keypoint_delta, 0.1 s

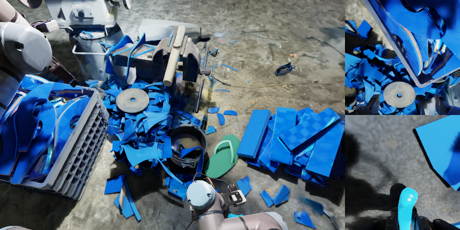R 218 824 77, 46 88 -9, 19 1 98, 24. L -330 432 431, 18 97 19, -73 0 68, 87. Camera 857, 0 83 56, 100 -1 0

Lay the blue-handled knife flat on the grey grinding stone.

R490434508507501531495501485 L500500500497500503504500497
